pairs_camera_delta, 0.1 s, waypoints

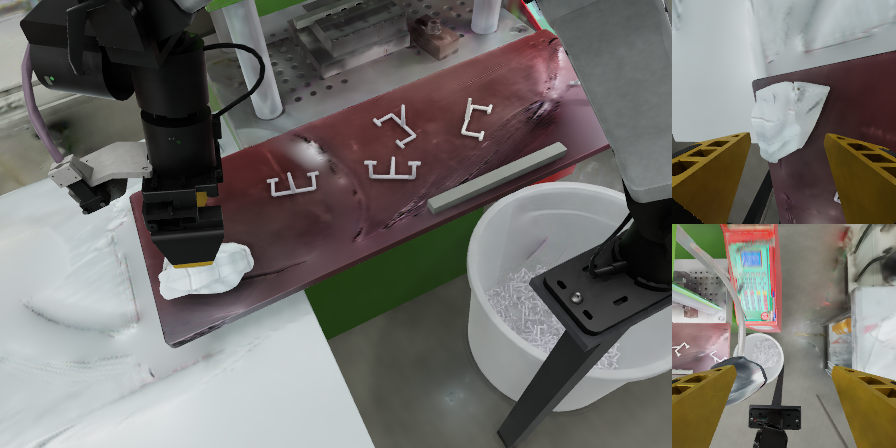R 557 -507 448, -12 17 98, 90 -40 18, 94. L -145 8 484, -8 78 62, -24 -62 74, 71. Camera 520, -11 -58 -81

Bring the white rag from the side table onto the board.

R: position x=+0 y=+0 z=+0 grip=+1 | L: position x=-1 y=-3 z=+12 rotation rx=+0.3 ry=+0.3 rz=-0.1 grip=-5
